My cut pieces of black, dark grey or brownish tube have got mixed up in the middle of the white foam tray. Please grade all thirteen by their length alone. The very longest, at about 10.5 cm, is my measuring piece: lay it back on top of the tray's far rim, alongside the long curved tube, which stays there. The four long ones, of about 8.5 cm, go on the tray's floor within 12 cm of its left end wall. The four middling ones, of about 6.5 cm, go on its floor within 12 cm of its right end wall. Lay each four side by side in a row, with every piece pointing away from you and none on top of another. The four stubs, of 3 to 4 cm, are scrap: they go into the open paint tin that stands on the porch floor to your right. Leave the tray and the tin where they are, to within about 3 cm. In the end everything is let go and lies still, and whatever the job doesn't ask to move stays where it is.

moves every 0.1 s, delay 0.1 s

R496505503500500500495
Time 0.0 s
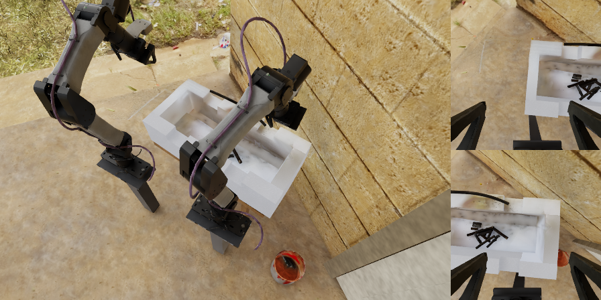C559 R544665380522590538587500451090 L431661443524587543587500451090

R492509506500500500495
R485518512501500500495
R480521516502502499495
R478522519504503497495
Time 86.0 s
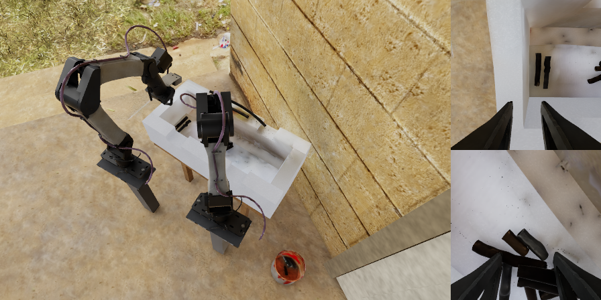C559 R490750412494597524598500522054 L442716439513597519582500443030

R504509510504504500495
R504509510504504500495
R505509510504504499495
R505509510504504499495
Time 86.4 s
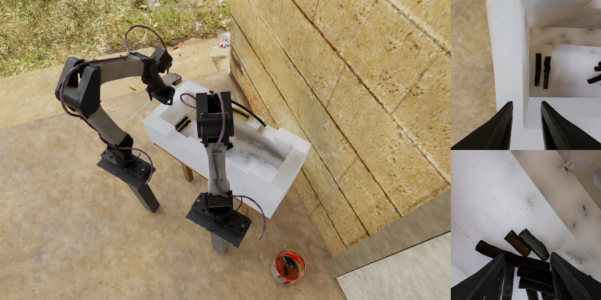C559 R490750412493597524597501522048 L442716439513597519582500443030

R506509510504504498495
R506509509504504498495
R507509509504505498495
R508509509503505498495
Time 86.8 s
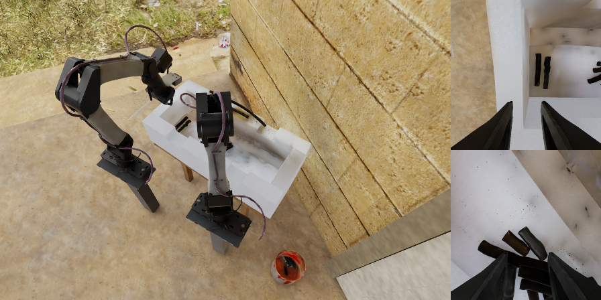C559 R489750413492597525597502523043 L442716439513597519582500443030

R508509509503505497495
R509509509503505497495
R509510508503505497495
R510509508503505497495
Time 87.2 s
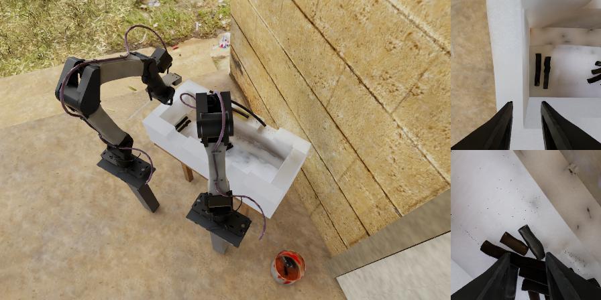C559 R489750413491596525597503523037 L442716439513597519582500443030

R510509508503505497495
R510509508503505496495
R510509508503505496495
R510509508503505496495
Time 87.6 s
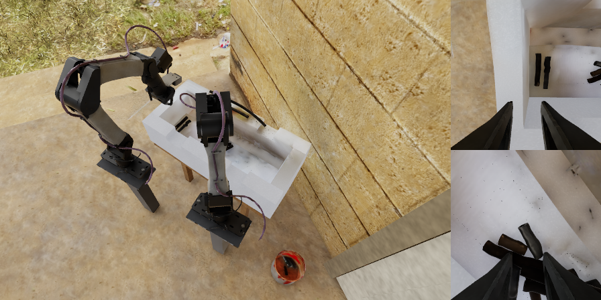C559 R488750413490596525597504524032 L442716439513597519582500443030

R511510508503505496495
R511510508503505496495
R512510508503505496495
R513510508503506496495
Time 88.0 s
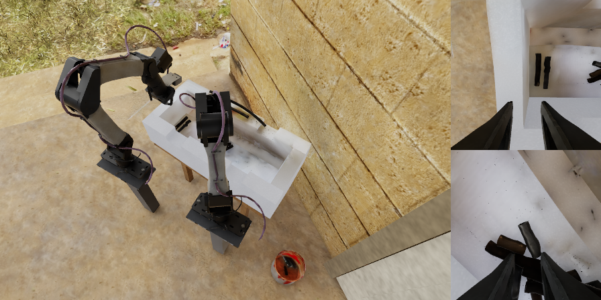C559 R487749413490596525597504524027 L442716439513597519582500443030

R513510508503506495495
R513510507503506495495
R514510507503506495495
R514510507502506495495
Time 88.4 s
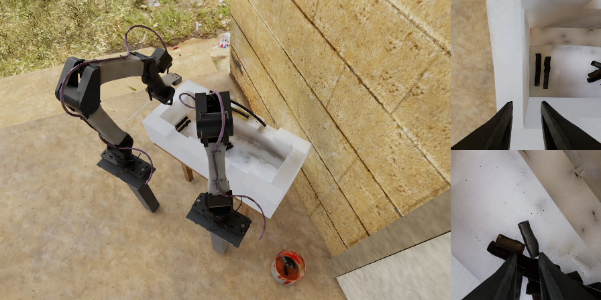C559 R487749413489596525597505524022 L442715439514597519582500443030

R515510506502506494495
R515510506502506494495
R515510506502506494495
R516510506502506494495
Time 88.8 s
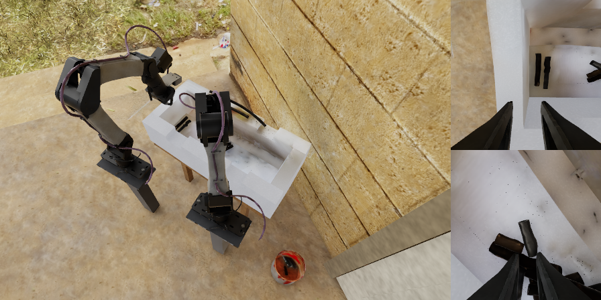C559 R487749413488596526597505524018 L442715439514597519582500443030

R516510506502506494495
R517510505502506494495
R517510505502506494495
R517511505502506493495
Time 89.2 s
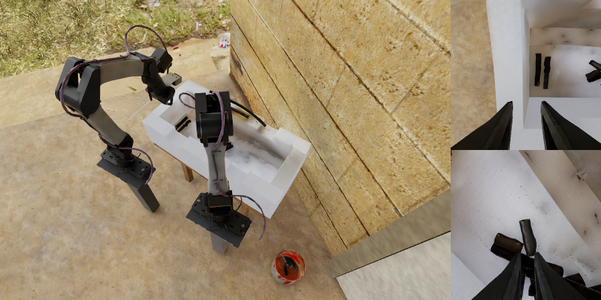C559 R486749414488596526597506524013 L442715439514597519582500443030

R518511505502506493495
R519511504501506493495
R519512500499506493495
R518512497498506494495
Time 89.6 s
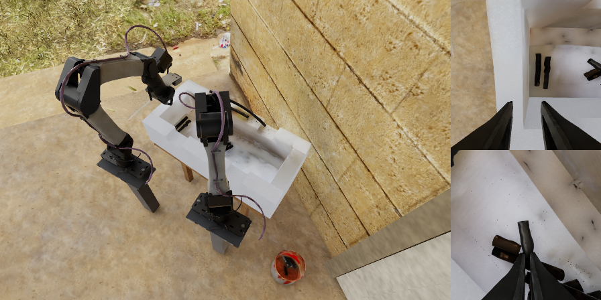C559 R486749416488595529597505525004 L442715439514597519582500443030

R518511497498506494500
R517512497498506494500
R517512497498506494500
R518512497498506494500
